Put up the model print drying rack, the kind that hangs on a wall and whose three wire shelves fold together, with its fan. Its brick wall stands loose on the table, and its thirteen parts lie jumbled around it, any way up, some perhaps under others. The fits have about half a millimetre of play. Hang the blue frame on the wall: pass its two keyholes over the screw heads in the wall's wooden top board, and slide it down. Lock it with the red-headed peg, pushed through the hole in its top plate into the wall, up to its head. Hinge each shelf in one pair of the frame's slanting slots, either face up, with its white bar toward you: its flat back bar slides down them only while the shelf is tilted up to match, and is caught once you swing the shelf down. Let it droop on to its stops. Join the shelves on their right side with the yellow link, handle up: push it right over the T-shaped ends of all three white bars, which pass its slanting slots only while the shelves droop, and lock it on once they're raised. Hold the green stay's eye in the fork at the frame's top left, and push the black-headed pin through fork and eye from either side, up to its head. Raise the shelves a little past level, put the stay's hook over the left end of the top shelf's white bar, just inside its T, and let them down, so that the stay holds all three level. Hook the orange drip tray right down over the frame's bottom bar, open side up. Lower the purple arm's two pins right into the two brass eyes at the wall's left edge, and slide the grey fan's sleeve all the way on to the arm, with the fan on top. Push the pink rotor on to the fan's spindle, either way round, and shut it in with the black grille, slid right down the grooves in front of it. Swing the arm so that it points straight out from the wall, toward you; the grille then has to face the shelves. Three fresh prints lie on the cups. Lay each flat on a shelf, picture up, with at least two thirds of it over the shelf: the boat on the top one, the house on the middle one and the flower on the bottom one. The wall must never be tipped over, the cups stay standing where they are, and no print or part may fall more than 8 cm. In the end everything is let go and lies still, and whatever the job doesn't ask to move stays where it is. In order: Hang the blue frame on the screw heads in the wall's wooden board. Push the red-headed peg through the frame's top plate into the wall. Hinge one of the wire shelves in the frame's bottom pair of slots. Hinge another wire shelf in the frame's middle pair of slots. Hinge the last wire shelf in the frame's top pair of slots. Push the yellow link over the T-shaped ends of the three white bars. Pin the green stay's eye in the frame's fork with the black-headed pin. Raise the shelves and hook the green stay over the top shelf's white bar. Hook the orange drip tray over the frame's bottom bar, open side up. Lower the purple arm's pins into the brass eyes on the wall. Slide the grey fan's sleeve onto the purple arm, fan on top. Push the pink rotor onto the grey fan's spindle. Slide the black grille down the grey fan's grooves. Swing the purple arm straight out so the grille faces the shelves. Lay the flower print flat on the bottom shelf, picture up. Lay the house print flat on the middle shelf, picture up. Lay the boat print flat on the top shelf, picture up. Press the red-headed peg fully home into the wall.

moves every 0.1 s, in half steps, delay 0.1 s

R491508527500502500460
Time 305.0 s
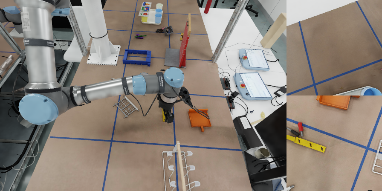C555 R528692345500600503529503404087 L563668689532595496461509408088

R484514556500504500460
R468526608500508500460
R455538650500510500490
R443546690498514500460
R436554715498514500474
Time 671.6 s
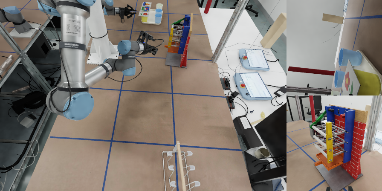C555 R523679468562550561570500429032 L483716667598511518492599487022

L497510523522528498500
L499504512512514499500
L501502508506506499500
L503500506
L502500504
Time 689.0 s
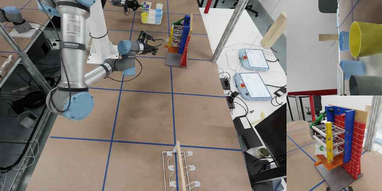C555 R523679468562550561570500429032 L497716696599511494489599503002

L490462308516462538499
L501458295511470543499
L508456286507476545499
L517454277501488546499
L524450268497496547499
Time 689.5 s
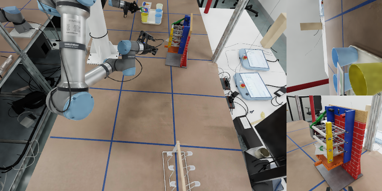C555 R523679468562550561570500429032 L495712669594531514468595507002

L533448261493508543499
L540446254488516540499
L550444251483526530499
L558442248480534522499
L566442251479540508499
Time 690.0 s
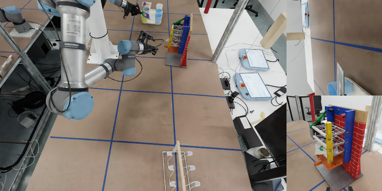C555 R523679468562550561570500429032 L499706635586551510449586505002

L573444256478544499499
L579444261478544484499
L584444267477544474499
L590444270478542464499
L597442274479538454499
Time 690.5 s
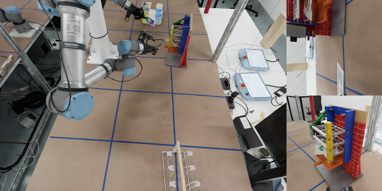C555 R523679468562550561570500429032 L510699598585550486451587507002

L606442279481534444499
L612442282485528437499
L614450304487520439499
L613456324490514445499
L597466362493508458499
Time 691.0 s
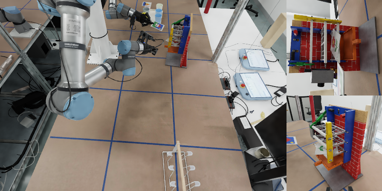C555 R523679468562550561570500429032 L525692564591523466477597505002

L582474394495504470499
L564482424498502480499
L550488444499500488499
L541494457499500492499
L536496464
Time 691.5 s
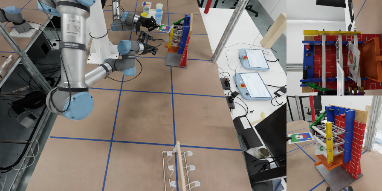C555 R523679468562550561570500429032 L537688549593508463492600503002

L533498468
L531498470
L533498468
L533498468
L538500463
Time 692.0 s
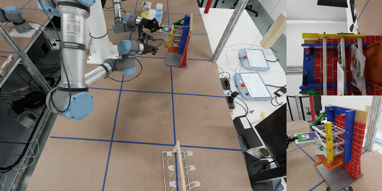C555 R523679468562550561570500429032 L541688543593507463494600503002

L542500461
L547500454
L551500452
L554500447
L556500445
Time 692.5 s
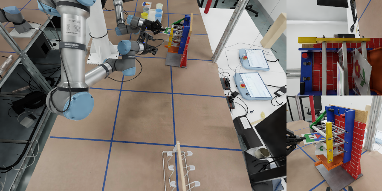C555 R523679468562550561570500429032 L547688537593507463494600503002

L553500450
L547500456
L535498468
L522498479
L513498488
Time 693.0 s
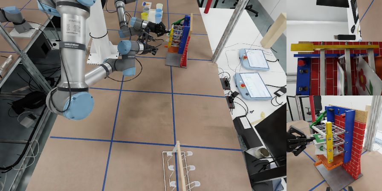C555 R523679468562550561570500429032 L554689530593507463494600503002

L507498495
L506498499
L504498500
hold
hold
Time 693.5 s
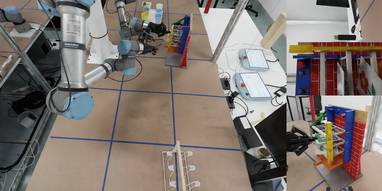C555 R523679468562550561570500429032 L555688529593507463494600503002

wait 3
L498504500
L498508498
L498512496
L497516494
L497514494500500500533
L498510496500500500533
L498508496500500500533
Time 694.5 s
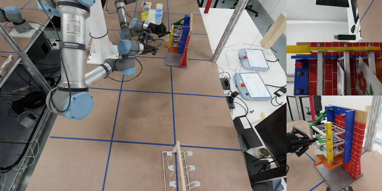C555 R523679468562550561570500429032 L556690529593507464494600503002

L498506498500500500533
L498506498500500500522
L498506498500500500507
L498504498
L498502498
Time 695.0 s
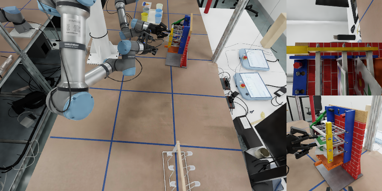C555 R523679468562550561570500429032 L556691529593507464494600503035

hold
L498502500
L476502515
L455502529
L435504562501500510500
L420508592502500518500
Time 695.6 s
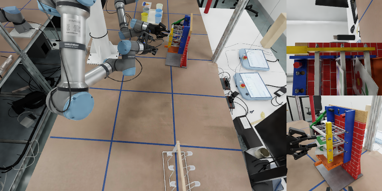C555 R523679468562550561570500429032 L553691530593507464494600503035

L420516632504500536488
L422522664506498550488
L424528696507494564488
L425532720510488571490
L425536738514480573500
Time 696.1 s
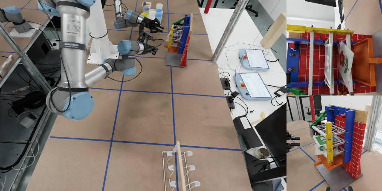C555 R523679468562550561570500429032 L542694549590525464475597505025

L426536748516472573500
L426534754522466566500
L425534756523460560500
L425532758528456549500
L425532758529452541500
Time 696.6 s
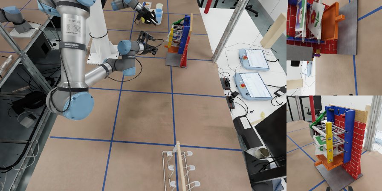C555 R523679468562550561570500429032 L531700585578558479442581507023

L425532758531450529500
L425530758532450518500
L425530756533452506500
L427528756534454496500
L428528754532460482500
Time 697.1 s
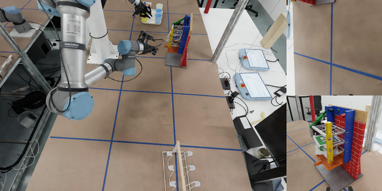C555 R523679468562550561570500429032 L519706624570570509429571503023

L430526754529464473500
L430526752526472461500
L432524749523480453500
L435522741516488448500
L438520733512496444500
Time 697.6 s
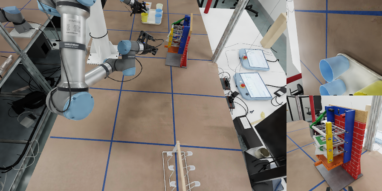C555 R523679468562550561570500429032 L508711662576557533440580501023

L444518716504506443500
L449516701500512444500
L452514693493520442500
L451514689489526443500
L454512680486532445500
